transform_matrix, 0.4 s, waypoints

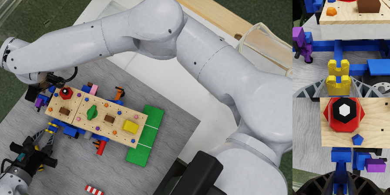R 520 -39 257, 11 4 -99, -25 97 1, 11. L 445 73 185, 20 -84 -50, -97 -24 0, 26. Camera 124 22 1240, 13 -19 -97, -83 -56 0
right matrix: -0.963 -0.246 0.106 0.520 -0.244 0.969 0.035 -0.039 -0.111 0.008 -0.994 0.257; gripper: 0.011
left matrix: 0.122 -0.971 0.204 0.445 -0.489 -0.238 -0.839 0.073 0.864 0.003 -0.504 0.185; gripper: 0.026

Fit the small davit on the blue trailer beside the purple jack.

right matrix: -0.962 -0.245 0.119 0.515 -0.243 0.970 0.030 -0.041 -0.123 0.000 -0.992 0.258; gripper: 0.000
left matrix: 0.122 -0.971 0.204 0.445 -0.489 -0.238 -0.839 0.073 0.864 0.002 -0.504 0.185; gripper: 0.000
